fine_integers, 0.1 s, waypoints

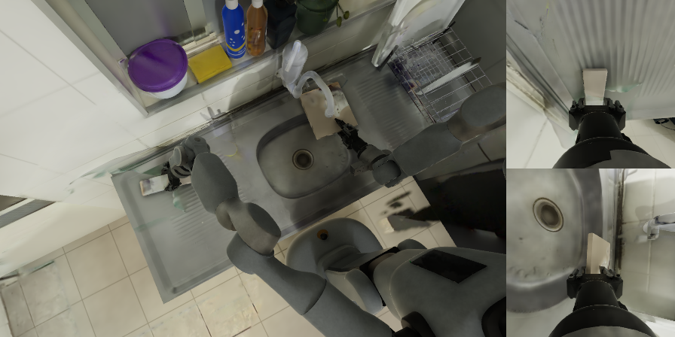R 555 -149 8, 87 0 -49, 49 -1 87, 39. L 654 557 14, 11 55 -83, -98 21 1, 58. Camera 362 340 1076, 17 -10 -98, -46 -89 1
55527,-14898,824,15811,15698,9215,3939,65382,55654,1414,-16573,20498,5134,5790

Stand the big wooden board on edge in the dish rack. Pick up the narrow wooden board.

55376,-14817,639,15897,15852,9105,0,65412,55677,1437,-16561,20466,5089,1710
